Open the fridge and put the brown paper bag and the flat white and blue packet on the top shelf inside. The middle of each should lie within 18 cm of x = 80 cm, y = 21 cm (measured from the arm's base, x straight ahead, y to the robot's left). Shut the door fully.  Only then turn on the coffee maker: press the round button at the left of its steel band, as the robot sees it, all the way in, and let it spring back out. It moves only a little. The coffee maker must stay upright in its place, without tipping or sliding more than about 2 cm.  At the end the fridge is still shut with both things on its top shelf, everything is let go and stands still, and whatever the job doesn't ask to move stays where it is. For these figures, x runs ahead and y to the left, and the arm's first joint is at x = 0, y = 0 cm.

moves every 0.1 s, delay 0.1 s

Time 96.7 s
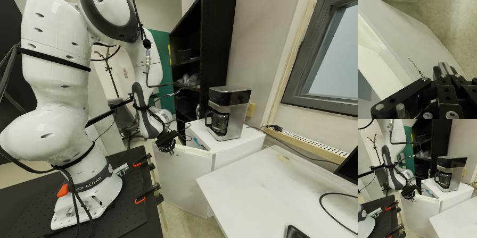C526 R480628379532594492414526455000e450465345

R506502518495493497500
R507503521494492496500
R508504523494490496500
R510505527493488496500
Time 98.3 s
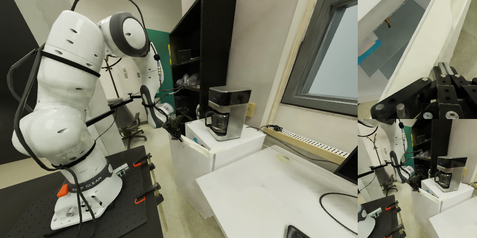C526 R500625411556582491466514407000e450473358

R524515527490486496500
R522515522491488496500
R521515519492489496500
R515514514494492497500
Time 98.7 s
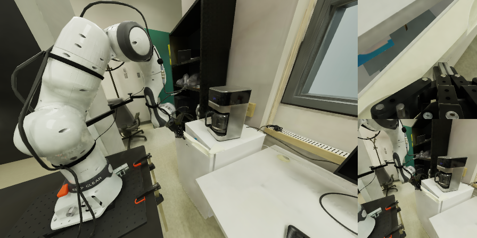C526 R505625416559580492476508403000e452476360

R514514512495494497500
R513514511495494497500
R510513509496495498500
R510514509496496498500
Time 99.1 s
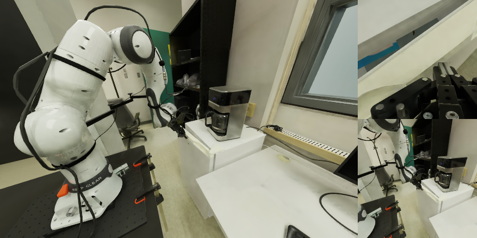C526 R509625419561579493482505402000e453478362

R510513509496496498500
R510513508496496498500
R510513509496496498500
R511513509496496497500
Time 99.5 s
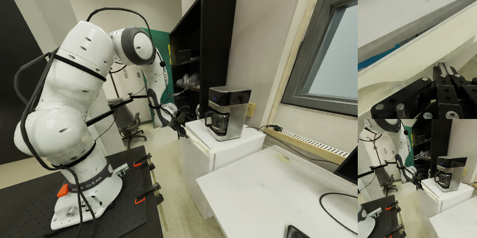C526 R510625420562578493485503401000e453479362

R510513509496496498500
R508513508497497498500
R506514506498498498500
R504514505498498498500
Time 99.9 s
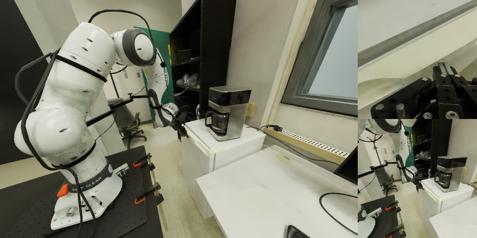C526 R512625421563578493487501401000e453480363

R503514504498499498500
R503513504
R503512504
R502509504
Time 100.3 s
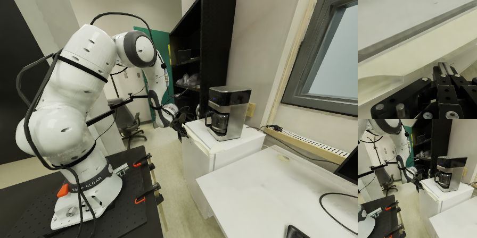C526 R513627421563577492488500401000e453481364

R502505502
R502501501
R501498499
R500497499
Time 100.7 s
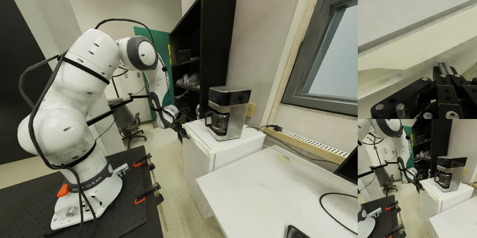C526 R513629422564576492489499401000e454483366

R500497499
R500497499
R500497499
R500497499
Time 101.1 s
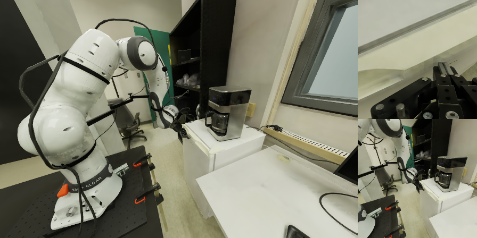C526 R513629422564576492488499401000e454483366

R500497499
R500497499
R500497499
R492475495
R485453492500499499500
R489431493499498493500
R494418493498498489500
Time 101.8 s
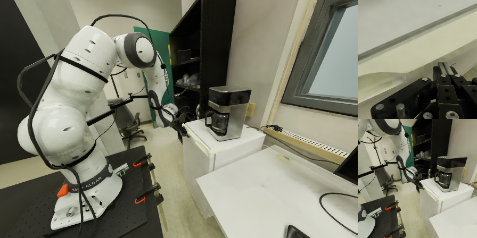C526 R513624423566575493489501401000e451480364

R499414493497497485500
R501415494496497483500
R503418494496497482500
R505421496495496482500
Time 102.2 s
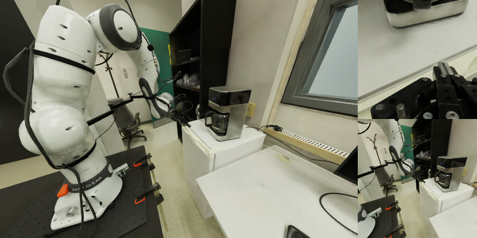C526 R517598423577563495491503400000e442467357

R512427498495496482500
R518432500495496483500
R525449503496497486500
R530463505496498489500
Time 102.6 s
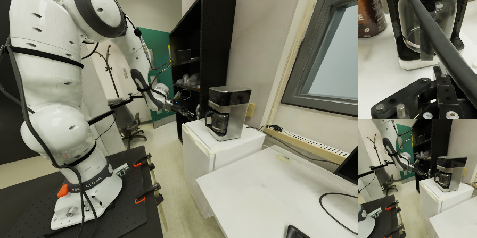C526 R523575425588547497494503400000e434460351

R532476507496499491500
R525488507496500495500
R524495509496500496500
R522500510496500497500
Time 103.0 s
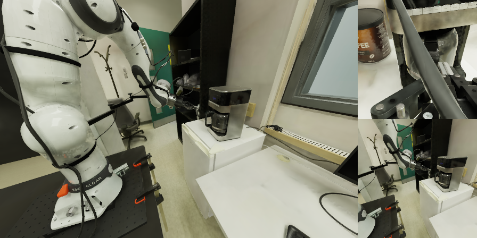C526 R531564425593537497496503400000e434459349

R522503511496500497500
R521506510497500498500
R519507510497500499500
R516508509497500500500
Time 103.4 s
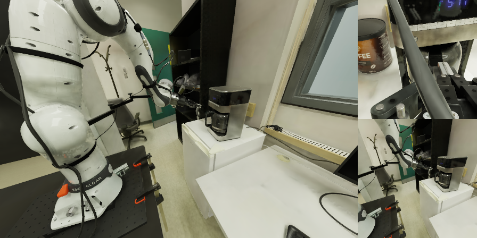C526 R537561427594533497496503400000e435461351

R514508508497500500500
R513508507497500500500
R512509506496500500500
R512509506496500500500
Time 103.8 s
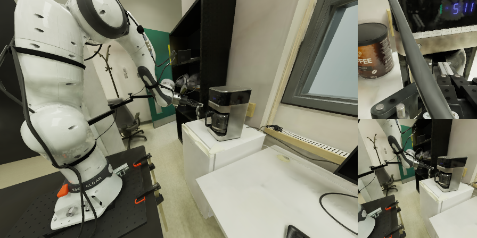C526 R541560428595531497496503400000e437462352

R510509505496500500500
R507510505497500501500
R505511504497500501500
R504511504497500502500
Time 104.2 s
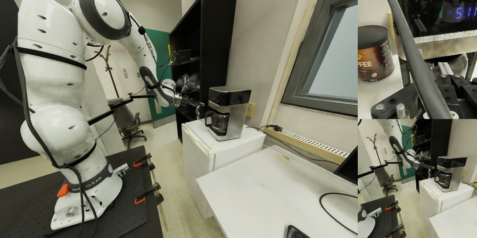C526 R542560429595530497496503400000e438463353

R503511503497501502500
R503511503497501502500
R502511502497501502500
R501509501
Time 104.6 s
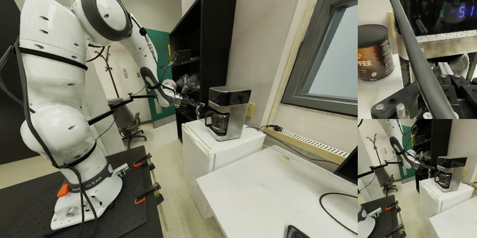C526 R543561429595530497497501400000e438463353

R500505501
hold
R498499500
R498498499
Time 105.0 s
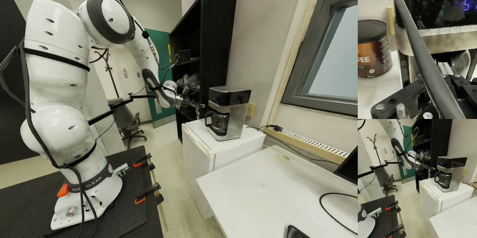C526 R544563430595531496496500400000e439464355

R498498499
R498498498
R499498498
R499499498
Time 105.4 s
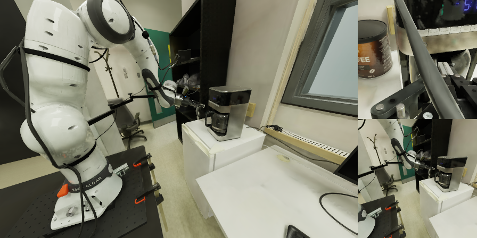C526 R544563430595531496496500400000e439464354

R499499498
R499499499
R499499499
R506498503
R512498506
R514498507
R517500510
R517503511501500500500
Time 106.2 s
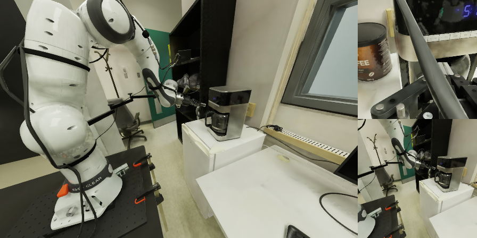C526 R546561430595531495495500400000e440465354

R516506512
R515508512
R512508511
R512508510
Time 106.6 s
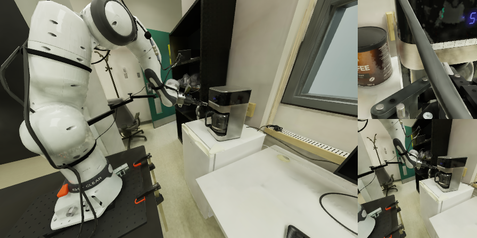C526 R549560431595530494494500400000e441466355

R511507509
R512507509
R512507508
R510508508
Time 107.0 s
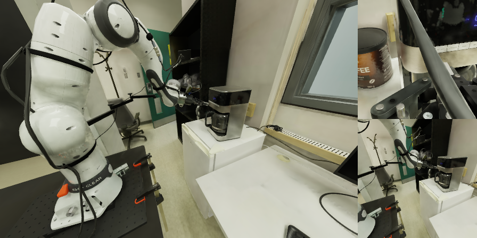C526 R551560432595530494494500400000e442467356

R508508508
R507508507
R506507507
R505507507
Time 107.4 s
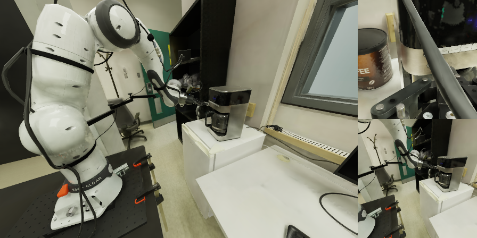C526 R552560432595530494494500400000e443467356

R505507507
R505506506
R504504504
R503502502
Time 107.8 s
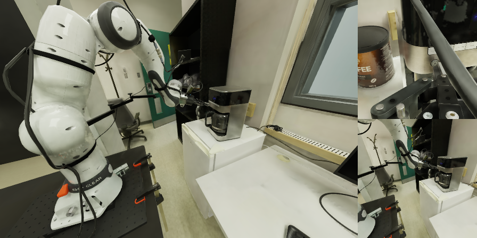C526 R553562433595531495494500400000e444468357

hold
hold
R499498501
R499498501
R499498501
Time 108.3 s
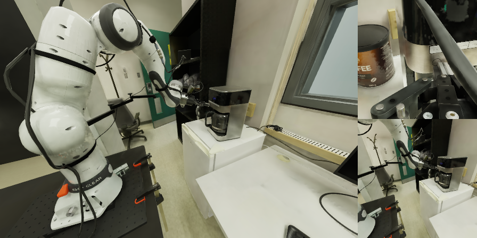C526 R553563434595531495495500400000e444469357

R499498501
hold
hold
hold
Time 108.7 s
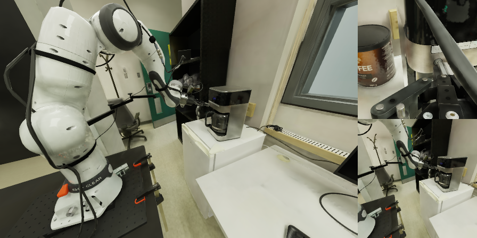C526 R553562434595531496495500400000e444469357

hold
R501499499
R503499499
R503499499
R502499499
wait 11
R502500500
R503501500
R503501500
R503501500
R503501500
R503501500
R503501500
R503501500
R503501500
R503501500
R503501500
R503501500
R503501500
R503501500
R503501500
R494500498
R484500496
R473500494500501500514
R462500491499501500509
R450499489499501500520
R442498487499500500512
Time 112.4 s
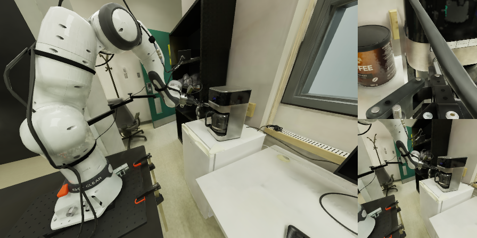C526 R550563434595530496495501400013e443468357

R440497485499501501525
R444497483499501501517
R451496482499501501514
R462497483499501500507
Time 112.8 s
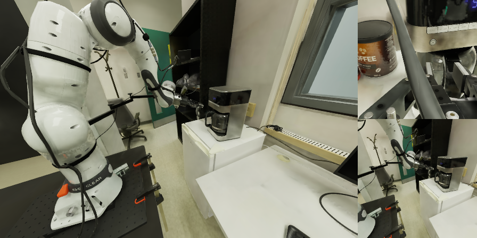C526 R540563434595531497496501400035e439465356

R466497483499502500514
R468498484499502500514
R468499486499502501513
R469498487
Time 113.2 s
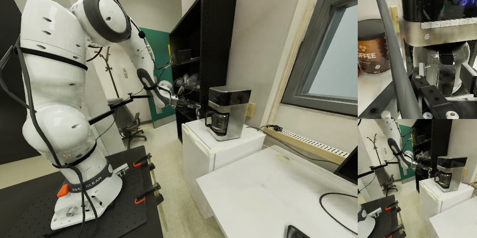C526 R535563432595531496496501400051e436463355

R470498488
R470497488
R470498487
R472498488
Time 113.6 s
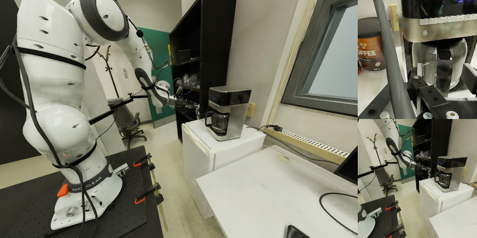C526 R532563431595531496496501400053e435462354

R476498488
R478498489
R480498489
R481498489
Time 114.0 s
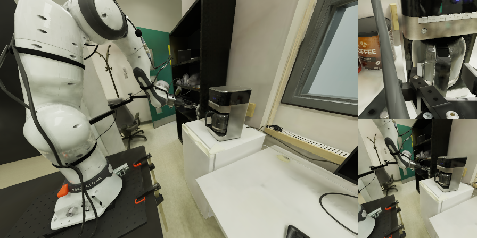C526 R530563431595531496496501400053e433461353

R481498489
R483498491
R487498493
R494498496
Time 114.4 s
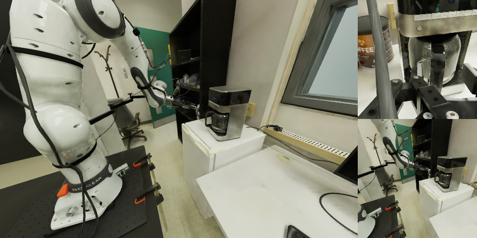C526 R526562429595531495495501400053e432460352

R499499498
R502501500
R503502501
R503502501
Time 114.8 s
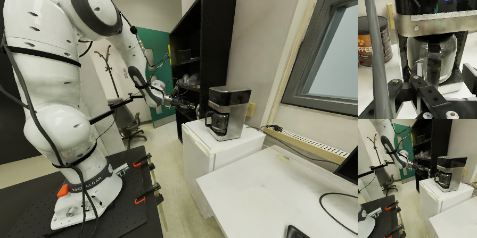C526 R525561428595531495494500400053e431459351

R503502501
R503502501
R503502501
R503502502
R503502502
R502502502
R502502503
R502502503
R501502503
R501502502
R501501502
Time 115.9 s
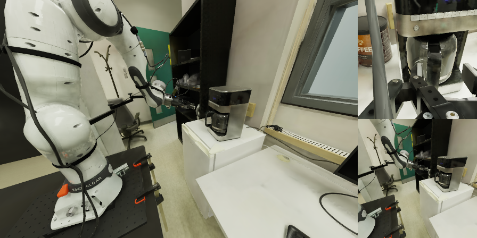C526 R525562428595531495494500400053e431460352

hold
hold
hold
hold
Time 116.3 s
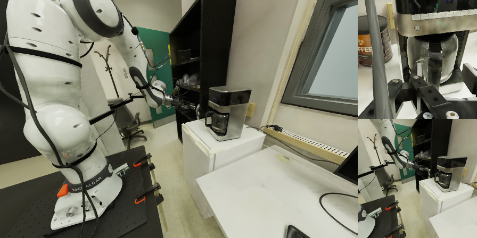C526 R526562429595531495494501400053e432460352

hold
hold
hold
hold
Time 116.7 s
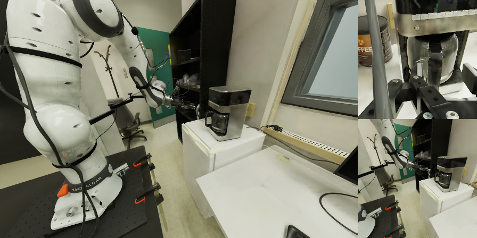C526 R526562429595531495494501400053e432460352

hold
hold
hold
hold
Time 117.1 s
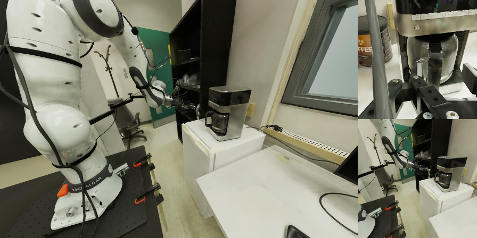C526 R526562429595531495494501400053e432460352

hold
hold
hold
hold
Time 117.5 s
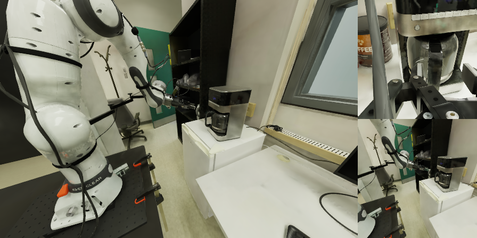C526 R526562429595531495494501400053e432460352

done
